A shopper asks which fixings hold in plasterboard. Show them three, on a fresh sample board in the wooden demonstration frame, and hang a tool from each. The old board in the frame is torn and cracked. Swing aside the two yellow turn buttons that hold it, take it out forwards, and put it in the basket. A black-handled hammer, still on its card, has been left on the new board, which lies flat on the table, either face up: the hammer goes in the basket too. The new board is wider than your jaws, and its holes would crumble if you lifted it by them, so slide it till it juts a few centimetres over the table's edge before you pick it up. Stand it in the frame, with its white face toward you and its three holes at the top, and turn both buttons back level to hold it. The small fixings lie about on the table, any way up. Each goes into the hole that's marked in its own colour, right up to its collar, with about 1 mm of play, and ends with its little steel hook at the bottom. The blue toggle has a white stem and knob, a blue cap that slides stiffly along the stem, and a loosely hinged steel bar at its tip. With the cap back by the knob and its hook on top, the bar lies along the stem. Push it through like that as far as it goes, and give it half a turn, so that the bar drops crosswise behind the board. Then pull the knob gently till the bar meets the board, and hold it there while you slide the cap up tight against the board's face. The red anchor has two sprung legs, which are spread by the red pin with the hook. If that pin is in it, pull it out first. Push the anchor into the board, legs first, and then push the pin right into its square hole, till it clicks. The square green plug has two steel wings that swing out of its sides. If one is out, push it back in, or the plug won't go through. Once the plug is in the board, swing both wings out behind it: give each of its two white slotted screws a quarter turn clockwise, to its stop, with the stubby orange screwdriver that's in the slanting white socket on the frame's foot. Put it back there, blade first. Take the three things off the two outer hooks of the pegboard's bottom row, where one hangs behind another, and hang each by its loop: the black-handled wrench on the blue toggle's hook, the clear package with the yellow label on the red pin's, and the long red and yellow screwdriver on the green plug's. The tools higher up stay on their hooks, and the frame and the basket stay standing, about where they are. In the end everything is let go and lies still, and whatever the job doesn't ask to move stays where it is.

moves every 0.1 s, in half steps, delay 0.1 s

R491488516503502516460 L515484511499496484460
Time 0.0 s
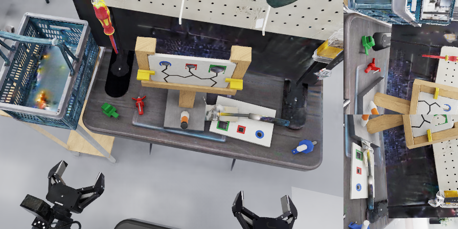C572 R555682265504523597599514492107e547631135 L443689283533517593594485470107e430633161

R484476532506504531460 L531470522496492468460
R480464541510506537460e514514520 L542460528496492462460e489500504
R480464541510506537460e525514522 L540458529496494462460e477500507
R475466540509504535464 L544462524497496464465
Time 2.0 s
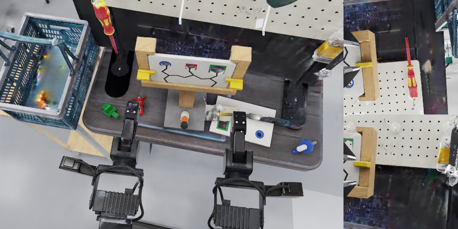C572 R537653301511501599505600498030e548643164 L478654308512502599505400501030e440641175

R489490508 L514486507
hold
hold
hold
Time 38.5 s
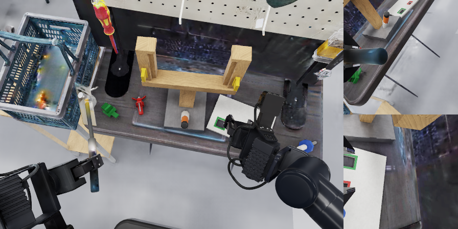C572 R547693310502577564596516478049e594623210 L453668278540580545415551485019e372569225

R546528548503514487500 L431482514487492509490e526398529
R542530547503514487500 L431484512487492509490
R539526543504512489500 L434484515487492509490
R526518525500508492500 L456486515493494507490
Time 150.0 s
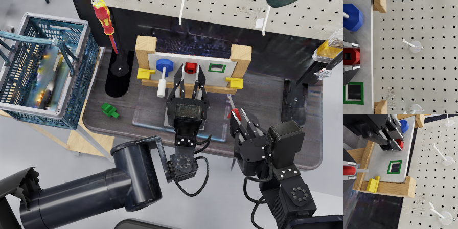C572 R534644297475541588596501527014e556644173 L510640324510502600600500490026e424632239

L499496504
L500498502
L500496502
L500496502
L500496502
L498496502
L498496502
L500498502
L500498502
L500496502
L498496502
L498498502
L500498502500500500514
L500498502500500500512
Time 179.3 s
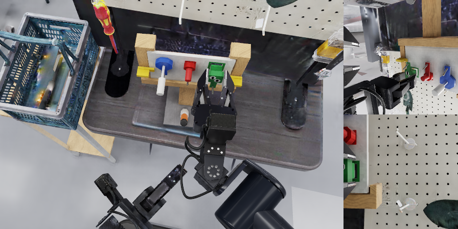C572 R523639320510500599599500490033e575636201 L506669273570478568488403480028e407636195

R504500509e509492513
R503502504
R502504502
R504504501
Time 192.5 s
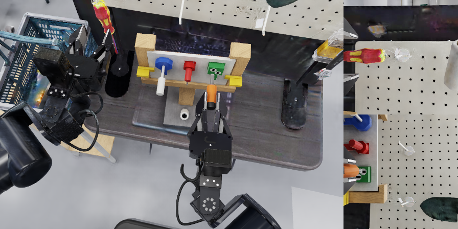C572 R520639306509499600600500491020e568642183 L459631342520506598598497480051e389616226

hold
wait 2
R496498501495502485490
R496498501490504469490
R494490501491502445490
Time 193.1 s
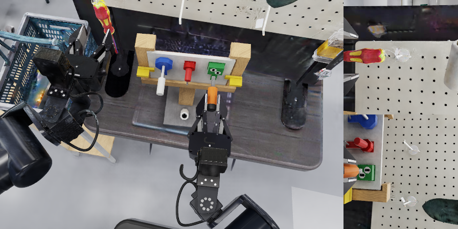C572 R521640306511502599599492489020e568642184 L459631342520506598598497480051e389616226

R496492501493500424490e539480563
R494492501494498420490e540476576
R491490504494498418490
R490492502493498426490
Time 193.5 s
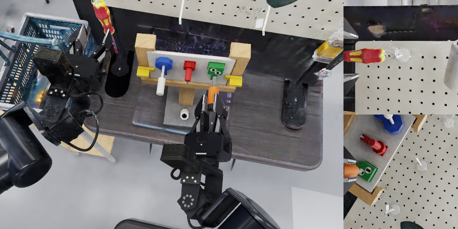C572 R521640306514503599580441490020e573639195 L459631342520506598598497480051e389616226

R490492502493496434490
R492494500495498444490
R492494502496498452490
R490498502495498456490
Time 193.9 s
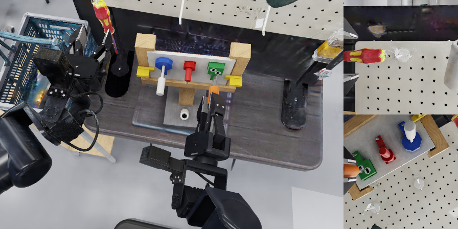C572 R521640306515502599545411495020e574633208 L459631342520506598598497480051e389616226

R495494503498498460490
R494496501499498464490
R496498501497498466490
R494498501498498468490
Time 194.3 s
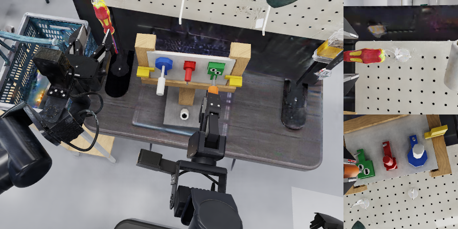C572 R520639306515500599518402497020e573629217 L459631342520506598598497480051e389616226

R495512495493500465490e474526471
R495514497493500475490e483520475
R496512501495498485490e492514479
R498512500
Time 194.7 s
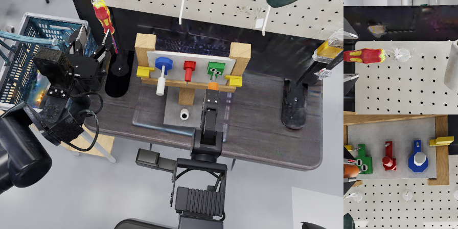C572 R520638307514500599502400499020e570632214 L459631342520506598598497480051e389616226

R504502501
R504502501
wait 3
R503502505
R502500512
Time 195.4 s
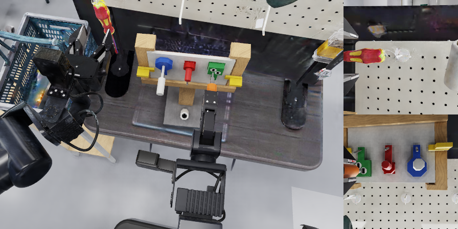C572 R520639307514500599501400500020e570633213 L459631342520506598598497480051e389616226

R502500508
Re491508487
Re491508487
R500506500
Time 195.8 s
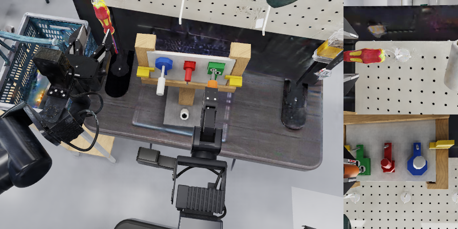C572 R520639308514500599500400500020e570633212 L459631342520506598598497480051e389616226

hold
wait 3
R496500501
R497500505e486512480
R499500506e485516475
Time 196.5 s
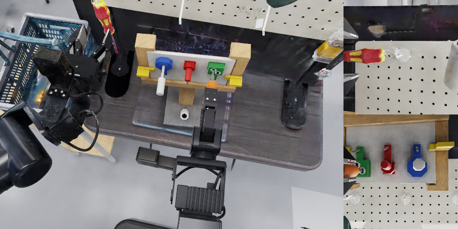C572 R520639309513500599500400500020e569634211 L459631342520506598598497480051e389616226

R505508505
R504502507
R501500504
Re492506491
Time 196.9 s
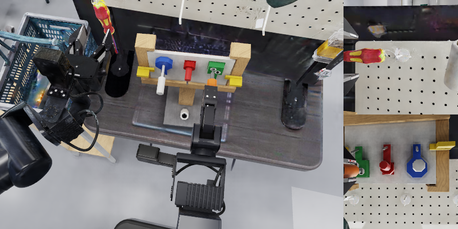C572 R520639310514500599500400500020e568635208 L459631342520506598598497480051e389616226

Re492506491
hold
hold
hold
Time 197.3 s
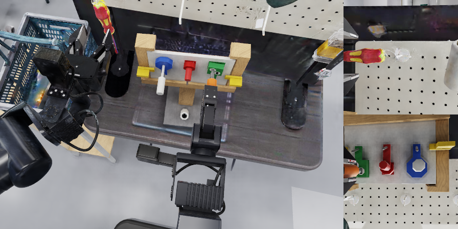C572 R520640310514500599501400500020e567636207 L459631342520506598598497480051e389616226

hold
R501498504502502500490
R501498506
R501498506500502502490
R501500506e489508488
R499500504e491508487
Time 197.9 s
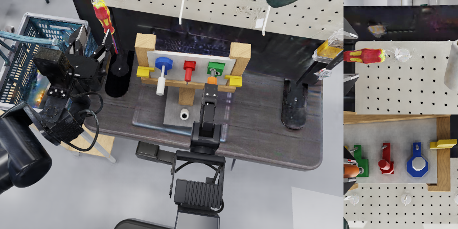C572 R520639311515500599501400499020e566636207 L459631342520506598598497480051e389616226

hold
R500498500501500516490
R500498500504500532490
R500498500504500542490
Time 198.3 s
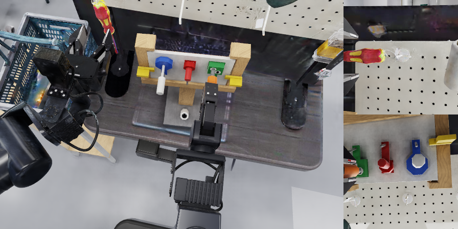C572 R520639312515500599505400499020e564638205 L459631342520506598598497480051e389616226

R500498500503500546490
R500498500504500552490
R500498498507500556490
R500498498506500562490e488510462
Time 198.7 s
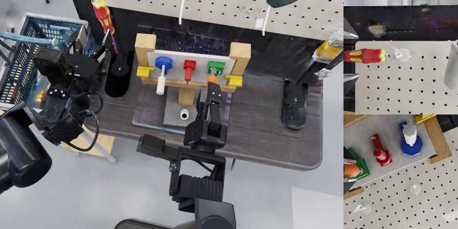C572 R520639312515501599542410494020e559641195 L459631342520506598598497480051e389616226

R502498498507498566490e494506469
R502496500507498564490
R502498500507500564490
R502498498507500564490e493504475
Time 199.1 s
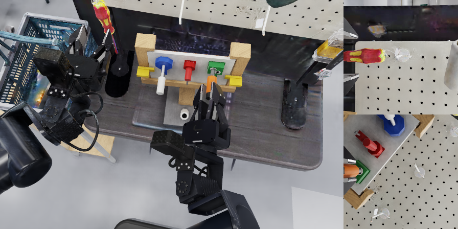C572 R520639312513502599579439491020e556643187 L459631342520506598598497480051e389616226

R502498498507500564490e505502483
R502498500508500562490
R502498500509500564490
R504500499507500564490e497500486
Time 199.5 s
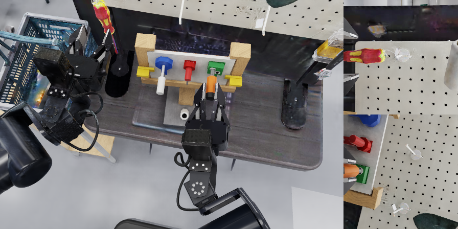C572 R521639311512503599598483489020e554644182 L459631342520506598598497480051e389616226

R504500499507500564490e507500494
R502500502505500534490
R502500500501500506490
R500500500499500484490
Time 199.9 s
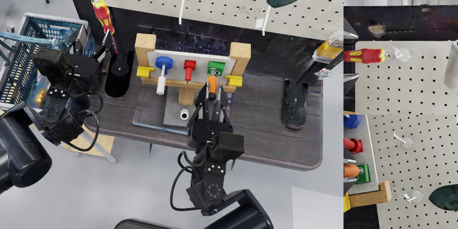C572 R521639311511503599598517489020e554644180 L459631342520506598598497480051e389616226

R500500500496500468490
R498498492498500480490e549496523
R497498484e552496516
R494498483
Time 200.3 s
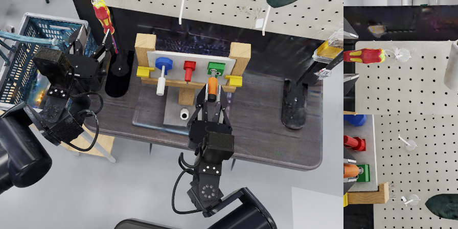C572 R521639310512503599599504488020e559643182 L459631342520506598598497480051e389616226

R494498481
R503506483498498490490e538494507
R510512488496500482490e550490516
R509506494498498480490
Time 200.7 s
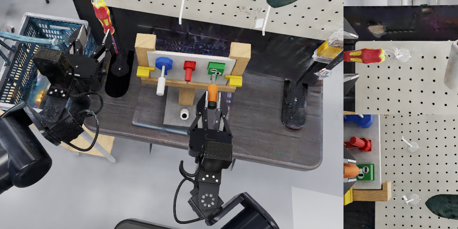C572 R522640307512504599599499488020e565643182 L459631342520506598598497480051e389616226

R503506495499498484490
R505504497500500490490
R502502498499500484490
R500500498499500474490e530490527
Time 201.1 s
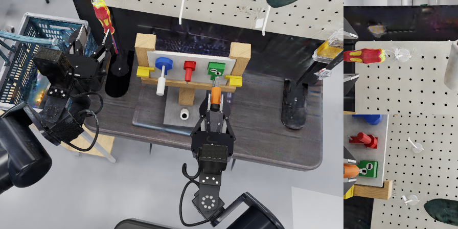C572 R523642306512504599599488488020e570642185 L459631342520506598598497480051e389616226

R496496501498498472490e531488532
R494494501498498472490
R496494499498498472490
R498496500496498472490
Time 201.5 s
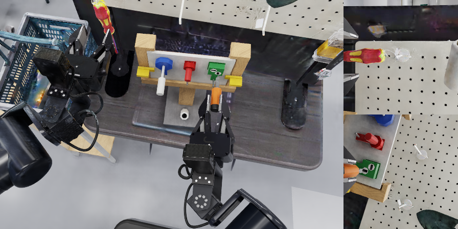C572 R523642306513503599594468489020e573640189 L459631342520506598598497480051e389616226

R498494500498500472490
R496494501498500472490
R496498499496498472490
R496496501498498472490e516488529
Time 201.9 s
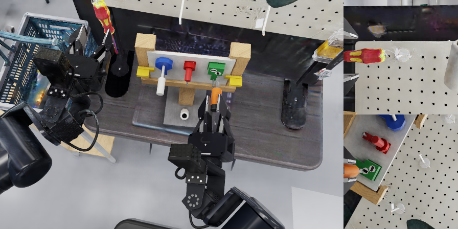C572 R523642306514503599585449490020e575639193 L459631342520506598598497480051e389616226

R496496501498498472490
R498496500498498472490
R498496498495500454490
R496498499493500436490
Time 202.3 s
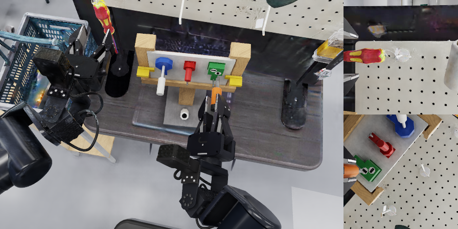C572 R523642306515503599571430492020e577636200 L459631342520506598598497480051e389616226

R488492500496496438490
R490494502494496442490
R494496501496498452490
R492494502498498460490
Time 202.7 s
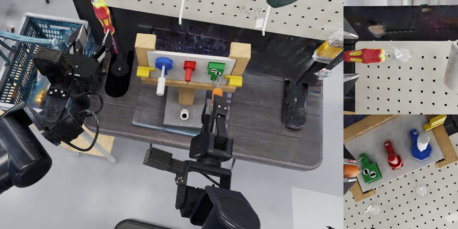C572 R523642306515502599535406496020e577631211 L459631342520506598598497480051e389616226

R496498501497498464490
R496496503497498466490
R496498503498500470490
R495504497497500474490
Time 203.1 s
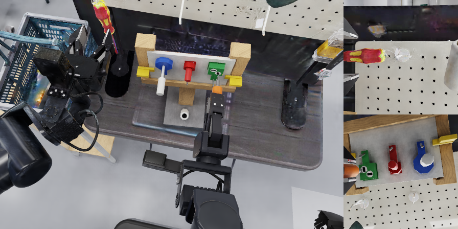C572 R523641307515499599511401498020e575628218 L459631342520506598598497480051e389616226

R496512493494500483490e479528467
R500514498496500491490e487518476
R500514500
hold
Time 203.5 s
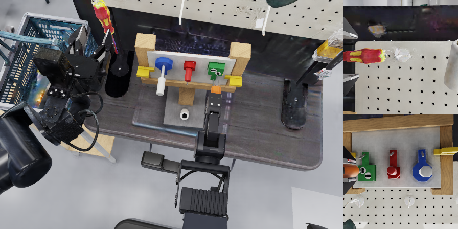C572 R522642307515500599501400500020e572632213 L459631342520506598598497480051e389616226

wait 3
R503498504
R506498507497498496490
R506500507
R503496504e501504494
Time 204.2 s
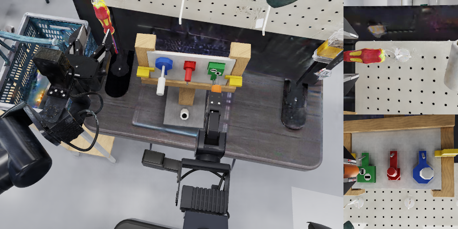C572 R523642308514501599500400501020e572631214 L459631342520506598598497480051e389616226

Re498506490
R504508497
hold
hold
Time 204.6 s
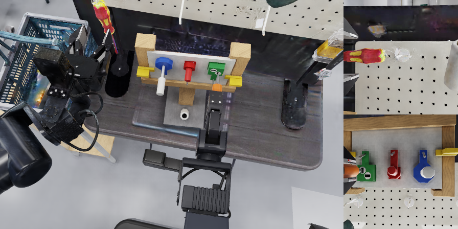C572 R523642308514501599500400501020e573632213 L459631342520506598598497480051e389616226

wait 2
R500500502
hold
R501500504e493512483
R502500508e490514480
R503508505
R502502508
